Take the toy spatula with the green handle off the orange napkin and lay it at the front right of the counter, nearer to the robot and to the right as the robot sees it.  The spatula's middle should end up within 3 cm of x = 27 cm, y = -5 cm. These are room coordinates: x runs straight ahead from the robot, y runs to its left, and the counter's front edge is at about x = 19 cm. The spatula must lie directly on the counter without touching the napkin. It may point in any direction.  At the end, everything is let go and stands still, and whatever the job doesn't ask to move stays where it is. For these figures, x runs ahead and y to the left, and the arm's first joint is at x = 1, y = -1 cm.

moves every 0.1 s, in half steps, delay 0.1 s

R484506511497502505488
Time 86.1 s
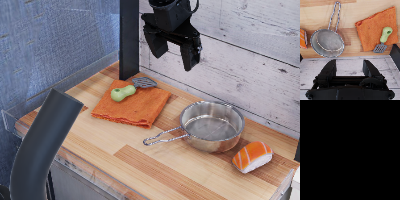C535 R511581392520596519426502567052

R475514521494506509488
R458524536488508514493
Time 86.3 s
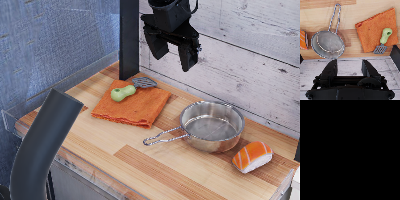C535 R510582392519597517426502568044

R442530549485508517500
R435536553485508519500
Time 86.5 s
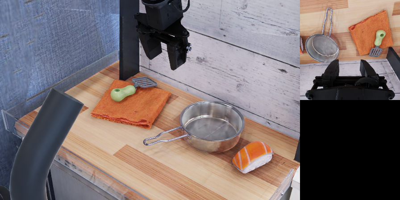C535 R505584395514598512428502570041

R437542553485508519500
R453544541488508514500
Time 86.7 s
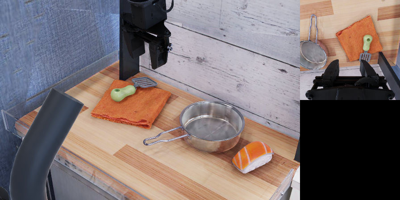C535 R499587400507600506430501572041

R465548531490506512500
R485548515495504507500
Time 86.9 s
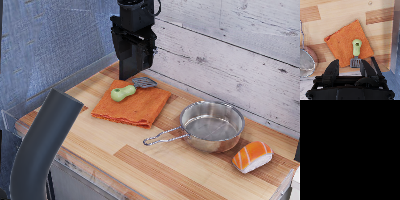C535 R494591404502600502431501573041

R499548506
R503530504
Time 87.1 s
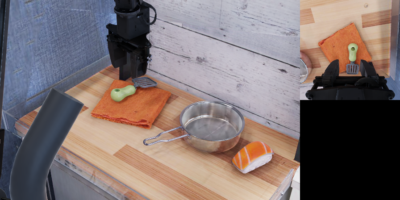C535 R492595405500600500431501573041

R502514502
R502506500
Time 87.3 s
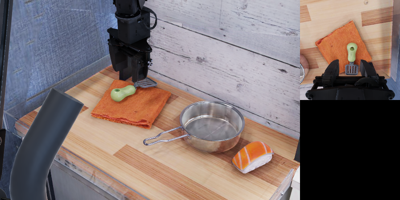C535 R492597406501600500431500573041

R502506500
R502506500
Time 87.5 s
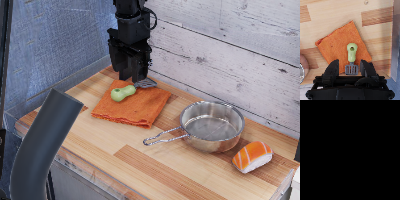C535 R492597406501600500432500573041

R502506500
R502504498
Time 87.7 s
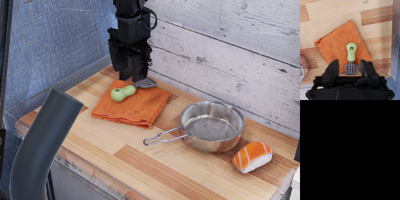C535 R492597406501600501432500573041

hold
hold
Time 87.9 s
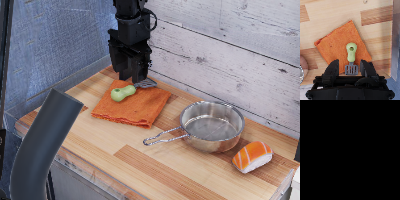C535 R492598406501600500432500573041

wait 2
R500518500
R498538500498500498500
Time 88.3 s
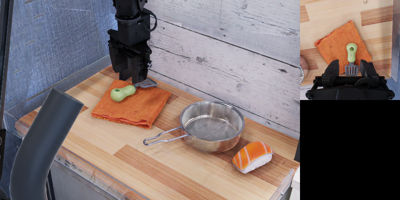C535 R492598406501600501432500574041

R497540496
R497534496
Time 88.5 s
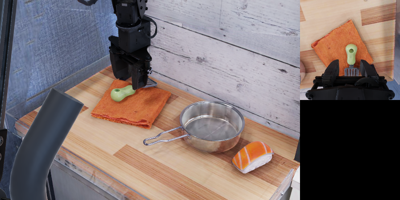C535 R492602406500600501433500574041

R498520500
R498512500
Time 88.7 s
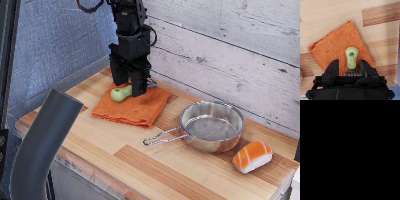C535 R492605406500600500433500574041

R498506500500500500460
R500502498500500500460
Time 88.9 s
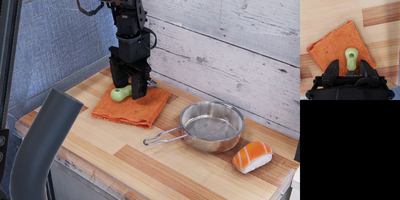C535 R492606406500600500433500574034

R500500498500498498475
R500502498498498498484
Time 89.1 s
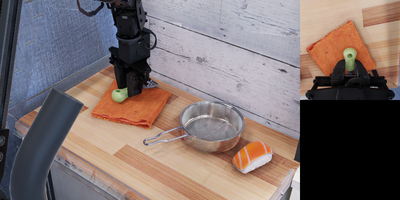C535 R492606406500600500433500574018

R500500500498498500484
R498500500500500500484
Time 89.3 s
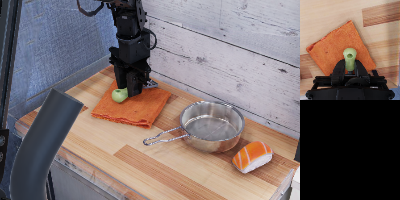C535 R492606406500600500433500574018

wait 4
R500476498
R501452496
R512440467
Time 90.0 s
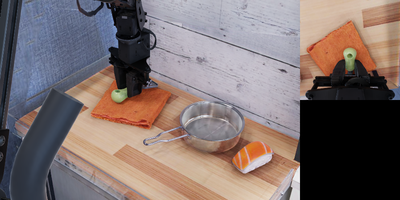C535 R492605405500600498433501575018

R526432442504504497490
R538450411504510499490
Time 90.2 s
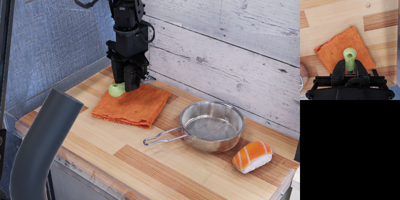C535 R491600402500600498433501574018

R548472395504512499490
R558484387504516497490
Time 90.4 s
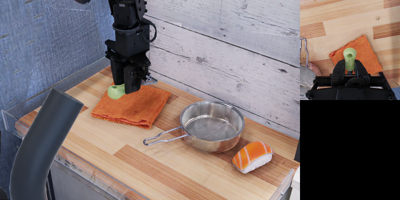C535 R493597393499600497434502575018

R554486386504514497490
R552488388504514499490
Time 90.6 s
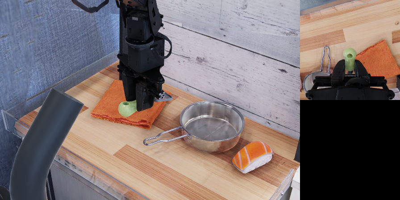C535 R498597381499600497437502578018

R552490388504516499490
R548504399504516497490
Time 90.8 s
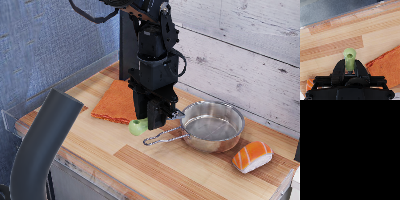C535 R503596370499600497439502579018

R542516411504514497490
R528534442504510499490
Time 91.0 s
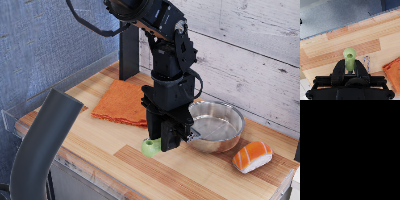C535 R507598361499600497442502582018

R516542468504510499490
R508538486502506500490
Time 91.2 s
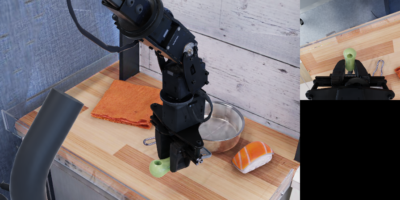C535 R509601356501600500444501583018

R502538491
R503524495
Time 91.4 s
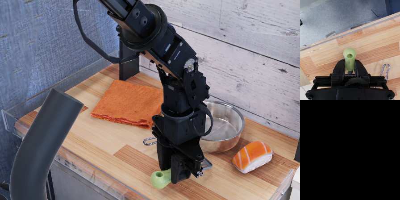C535 R509605355501600500445500584018

R503514495
R504506497
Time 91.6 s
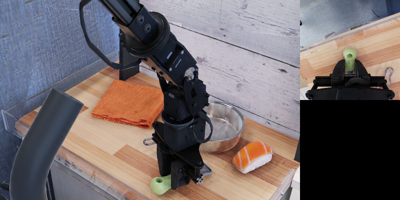C535 R509607355500600500445500584018

R504502497
R504500497
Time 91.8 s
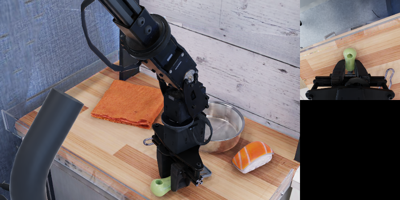C535 R509608355500600499445501584018

R504500497
R504498497
R506498499
R504500499
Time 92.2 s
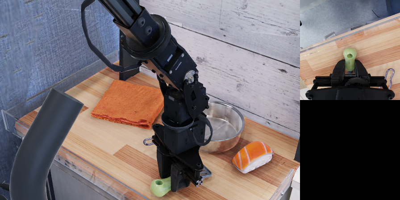C535 R509608355500600500445500584018

hold
hold
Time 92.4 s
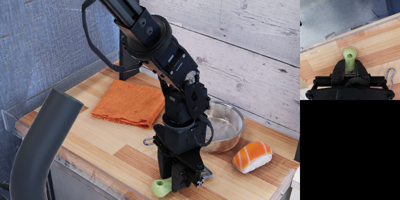C535 R510608355500600500446500584018

R502498500500500500520
R502500500500500500520
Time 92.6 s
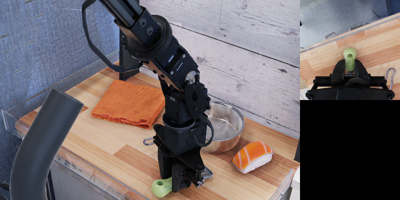C535 R510608355500600500446500584019

R500500500500500500515
hold
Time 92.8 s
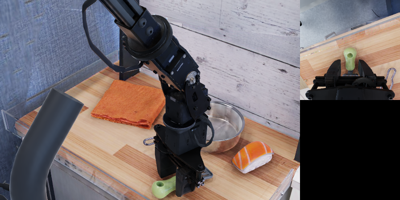C535 R510608355500600500446500584035

hold
hold
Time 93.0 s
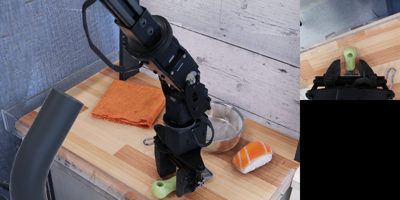C535 R510608355500600500446500584036

hold
R500474500
R500448500
R502432502
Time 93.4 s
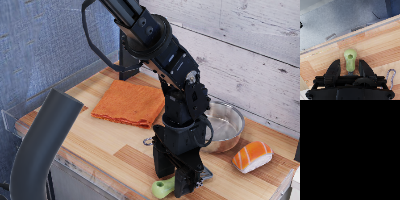C535 R509606354498600498446501584036

R505426505
R508440509503500495500
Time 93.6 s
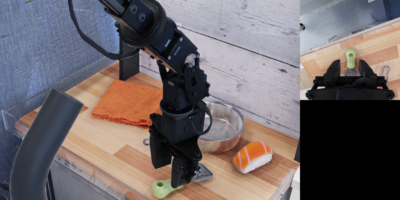C535 R508600353497600497446501584036

R509456506503500493500
R507476503
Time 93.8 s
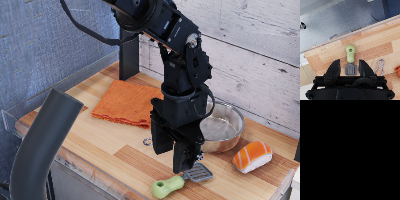C535 R508596354498600498446501584036

R505486503
R505490503
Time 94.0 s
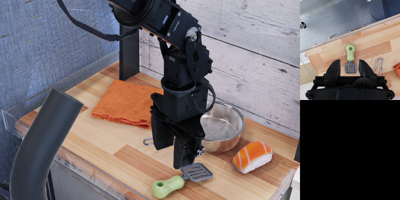C535 R508594354498600498446501584036

R505490503
R505490503
R505492503
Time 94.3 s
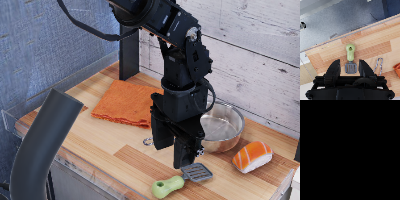C535 R509594354498600498446501584036

R503494504
R502496502
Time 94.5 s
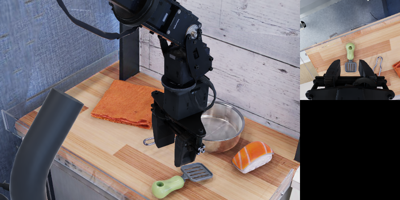C535 R509594354499600499446500584036

hold
hold
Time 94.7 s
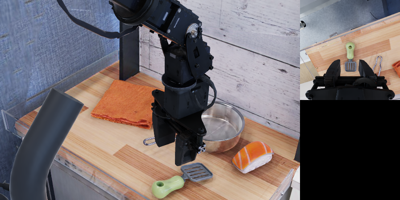C535 R509593354499600499446500584036

hold
hold
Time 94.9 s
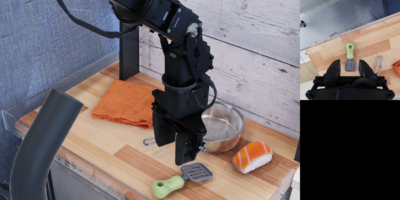C535 R509593354499600499446500584036

hold
hold
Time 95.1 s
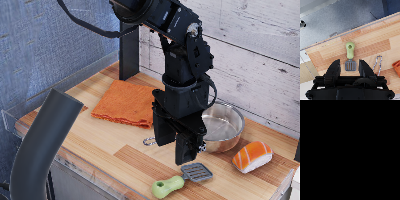C535 R509593354499600499446500584036

hold
hold
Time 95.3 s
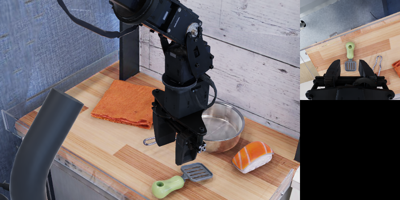C535 R509593354499600499446500584036

hold
hold
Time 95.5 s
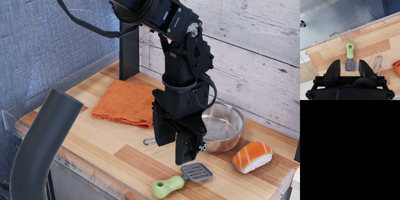C535 R509593354499600499446500584036

hold
hold
